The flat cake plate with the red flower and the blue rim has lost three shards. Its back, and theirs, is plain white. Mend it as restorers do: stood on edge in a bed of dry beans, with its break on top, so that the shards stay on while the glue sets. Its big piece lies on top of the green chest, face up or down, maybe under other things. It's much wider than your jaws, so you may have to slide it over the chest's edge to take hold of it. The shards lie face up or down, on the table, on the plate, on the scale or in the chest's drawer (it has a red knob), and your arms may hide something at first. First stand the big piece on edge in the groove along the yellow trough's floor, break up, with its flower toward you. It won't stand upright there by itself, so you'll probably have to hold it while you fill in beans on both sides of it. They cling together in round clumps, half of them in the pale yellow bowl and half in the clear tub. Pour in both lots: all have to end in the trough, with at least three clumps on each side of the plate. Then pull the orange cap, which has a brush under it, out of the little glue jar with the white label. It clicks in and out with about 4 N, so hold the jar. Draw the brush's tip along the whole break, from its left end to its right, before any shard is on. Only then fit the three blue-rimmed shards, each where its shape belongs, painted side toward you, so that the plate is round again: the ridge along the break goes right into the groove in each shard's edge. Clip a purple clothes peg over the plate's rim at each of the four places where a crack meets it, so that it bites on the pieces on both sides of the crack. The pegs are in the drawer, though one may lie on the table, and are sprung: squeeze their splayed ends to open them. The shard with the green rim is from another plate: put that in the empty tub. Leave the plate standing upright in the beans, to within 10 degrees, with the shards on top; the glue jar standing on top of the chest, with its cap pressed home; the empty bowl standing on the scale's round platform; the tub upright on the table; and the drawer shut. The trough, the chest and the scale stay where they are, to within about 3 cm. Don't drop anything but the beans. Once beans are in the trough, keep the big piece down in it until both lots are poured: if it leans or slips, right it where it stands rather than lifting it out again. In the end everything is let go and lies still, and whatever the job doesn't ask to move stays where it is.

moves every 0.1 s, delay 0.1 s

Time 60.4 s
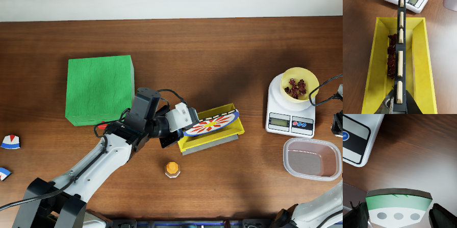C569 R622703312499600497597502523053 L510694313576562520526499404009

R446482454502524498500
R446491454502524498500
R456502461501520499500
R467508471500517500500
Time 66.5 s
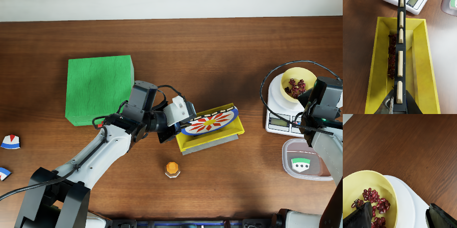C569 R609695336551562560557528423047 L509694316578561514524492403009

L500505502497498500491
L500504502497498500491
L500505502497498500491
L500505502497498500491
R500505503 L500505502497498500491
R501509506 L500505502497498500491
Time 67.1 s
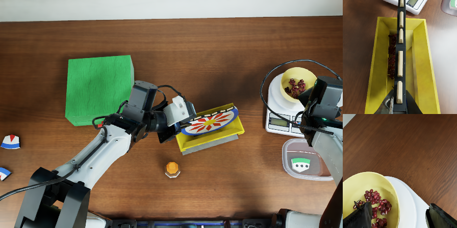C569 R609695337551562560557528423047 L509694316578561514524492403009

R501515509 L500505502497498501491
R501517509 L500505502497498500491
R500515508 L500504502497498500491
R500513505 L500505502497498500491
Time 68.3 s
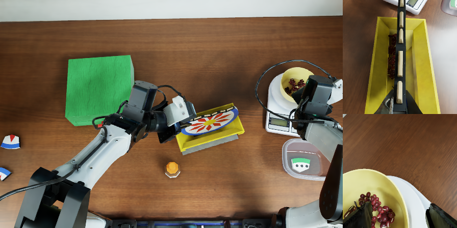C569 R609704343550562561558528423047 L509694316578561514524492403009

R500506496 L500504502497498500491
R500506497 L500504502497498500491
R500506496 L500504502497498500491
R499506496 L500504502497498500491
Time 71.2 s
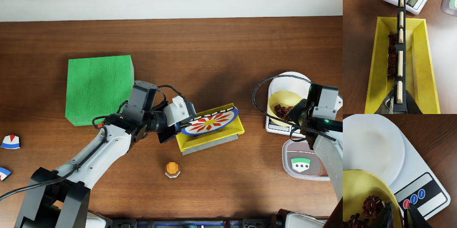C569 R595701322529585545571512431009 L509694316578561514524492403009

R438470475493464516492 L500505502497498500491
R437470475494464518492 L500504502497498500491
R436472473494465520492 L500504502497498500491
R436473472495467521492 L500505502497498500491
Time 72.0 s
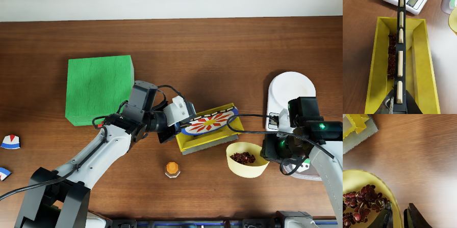C569 R560698293475597505594525479009 L509694316578561514524492403009

R448495527495481524492 L500505502497498500491
R453500541495484522492 L500505502497498501491
R463498542498489519492 L500505502497498501491
R470494535502492516492 L500504502497498500491
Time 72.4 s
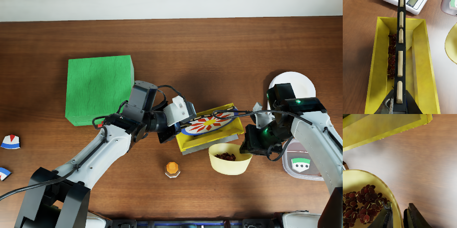C569 R547702298459590486591540491009 L509694316578560514524492403009

R479488523505495513492 L500504502497498500491
R484486517506496510492 L500504502497498500491
R487486512506497508492 L500504502497498500491
R489486511505498507492 L500504502497498500491
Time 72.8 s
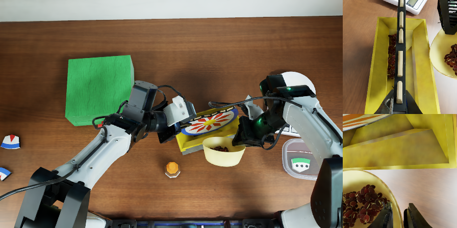C569 R543703303454587483589545494009 L509694316578560514524492403009

R489487511505498507492 L500504502497498500491
R490487511505499507492 L500504502497498500491
R491490508504499506492 L500505502497498500491
R494493504502499504492 L500505502497498500491
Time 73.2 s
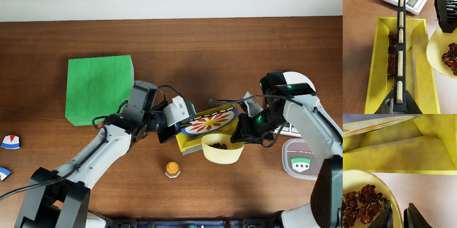C569 R542701305451586484587549496009 L509694316578560514524492403009

R497496503 L500505502497498500491
R499498502 L500504502497498500491
L500505502497498501491
L500505502497498501491
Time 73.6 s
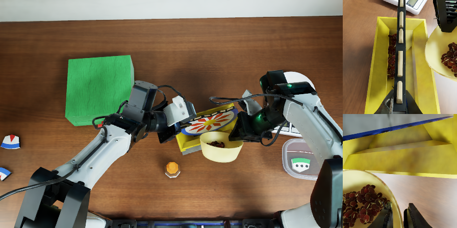C569 R540700306449585485586551497009 L509694316578560514524492403009

L500504502497498500491
R504499502496502500492 L500504502497498500491
R507498503493504500492 L500504502497498500491
R508498504487504501492 L500504502497498500491
R508498503483504502492 L500504502497498500491
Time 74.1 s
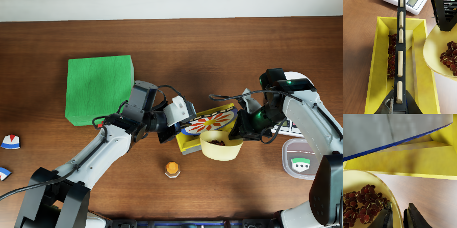C569 R541699306449584482586551495009 L509694316578560514524492403009

R506498505481503503492 L500504502497498500491
R504497504481502504492 L500504502497498500491
R503498504483501504492 L500504502497498500491
R503498503485501504492 L500505502497498500491
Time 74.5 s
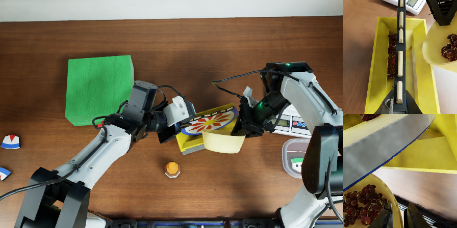C569 R542698307446576464584550481009 L509694316578560514524492403009

R503498502485505503492 L500505502497498500491
R502498501485510502492 L500505502497498500491
R501498492483514501492 L500505502497498500491
R501498484481517501492 L500505502497498501491
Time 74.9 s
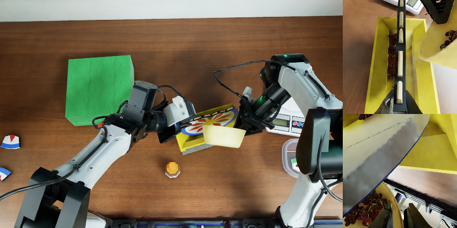C569 R542698308442569456582550471009 L509694316578560514524492403009

R500496482481518502492 L500505502497498501491
R500494482481518503492 L500504502497498500491
R498488486483518504492 L500504502497498500491
R498484487484518505492 L500504502497498500491
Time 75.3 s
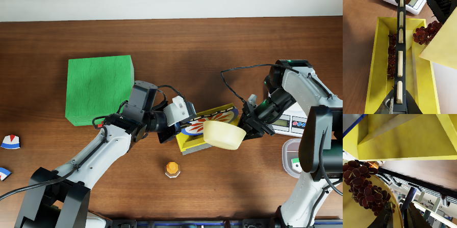C569 R541697305433560455574546451009 L509694316578560514524492403009

R497480485483521506492 L500504502497498500491
R496477484483524508492 L500504502497498500491
R494478485485524509492 L500504502497498500491
R493482488486524509492 L500504502497498500491
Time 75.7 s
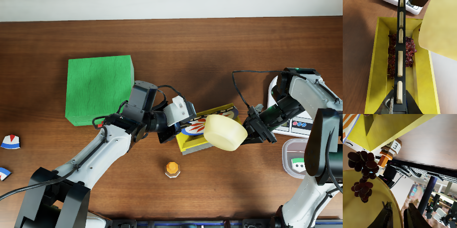C569 R540693301421548462559542431009 L509694316578560514524492403009

R494486491489519507492 L500505502497498500491
R496489493491515506492 L500505502497498500491
R495492496494507504492 L500504502497498500491
R493496499496501503492 L500505502497498501491
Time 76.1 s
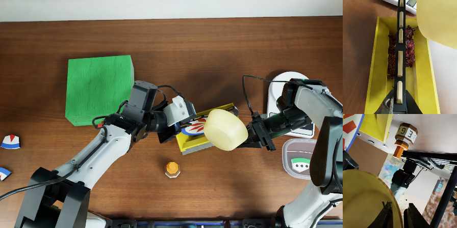C569 R538690299412538472543540419009 L509694316578560514524492403009

R495498498497499502492 L500505502497498501491
R497499497497499501492 L500505502497498500491
R499501497497499500492 L500504502497499500491
R500501496497499500492 L500504502497499500491
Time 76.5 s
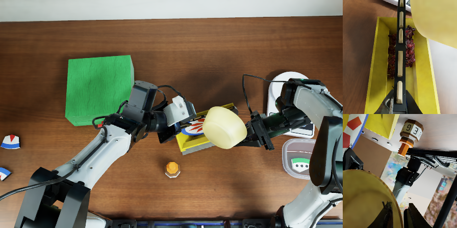C569 R537689300411536473541540418009 L509694316578560514524492403009

R500501496497499499492 L500504502497498500491
R500501496497499499492 L500505502497498501491
R500502497 L500505503497498501491
R501502497 L500504502497498500491
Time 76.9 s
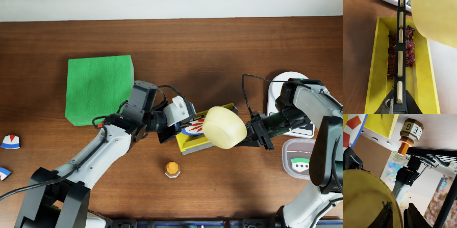C569 R536689300411535472541540418009 L509694316578560514524492403009

R501502497 L500504502497498500491
R501501498 L500504502497498500491
R501501498 L500504502497498500491
R501501498 L500504502497498500491
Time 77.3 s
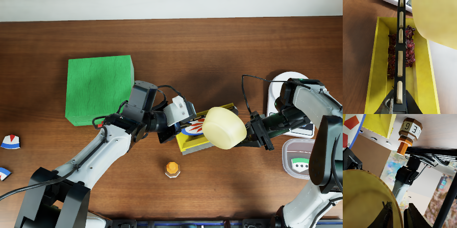C569 R536689299411535472542539418009 L509694316578560514524492403009

L500504502497498500491
L500505502497498500491
L500505502497498500491
L500505502497498501491
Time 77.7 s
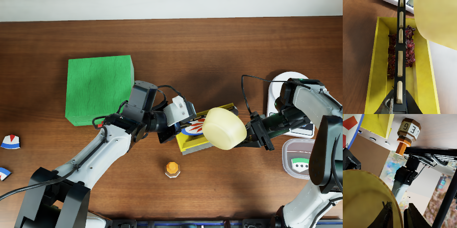C569 R537689299411536471542538418009 L509694316578560514524492403009

R501501500502498499492 L500505502497498501491
R501501501504495498492 L500504502497498500491
R503502504510488495492 L500504502497498500491
R504502508516481493492 L500504502497499500491
R506504510521476491492 L500504502497498500491
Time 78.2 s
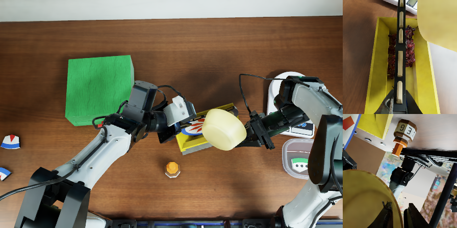C569 R537689299415540467549539422009 L509694316578560514524492403009

R507506509523473490492 L500504502497498500491
R508506507521474491492 L500505502497498501491
R509506506518476492492 L500505502497498501491
R508505504513483494492 L500504502497498500491
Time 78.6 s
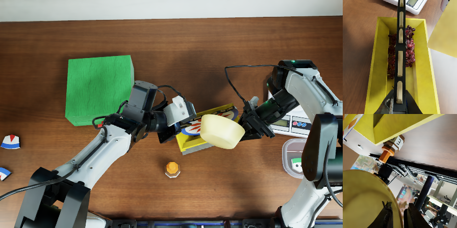C569 R538689303429555457569547446009 L509694316578560514524492403009

R506503502508489496492 L500504502497498500491
R522493506512495489492 L500504502497498500491
R539482511519499482492 L500504502497498500491
R557470517528504472492 L500504500499498501491
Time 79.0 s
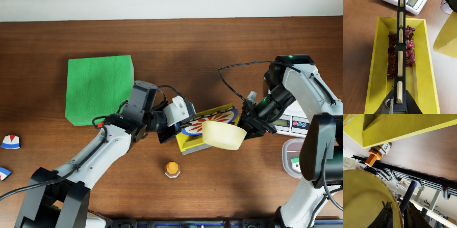C569 R541691304439565455579545458009 L509694316578560514524492403009

R570460521535510465492 L501504499500498501491
R575465525536516460492 L502505496502498502491
R576473526533520459492 L502505494504498502491
R576488530529526460492 L501505494505498503491
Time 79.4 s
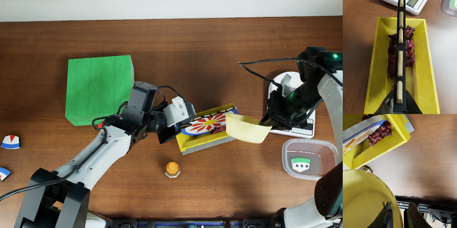C569 R560680310462592489588532464009 L509694315579560515525492403009

R575500531527529463492 L501504494506498504491
R573516531525533467492 L501504495504499504491
R572525531525535470492 L500504496503499504491
R571529531526538473492 L500504497502499503491
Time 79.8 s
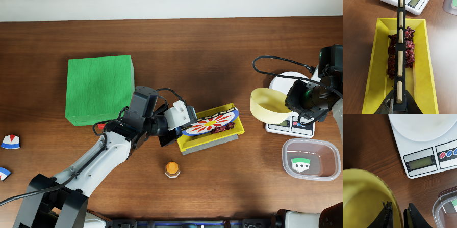C569 R581681325498595530584518449009 L509694314578560519526496403009

R571529530527539476492 L500504497502499503491
R565529524526538480492 L500505498502499503491
R560531518523535484492 L499505498
R542540504512526490492 L499503498
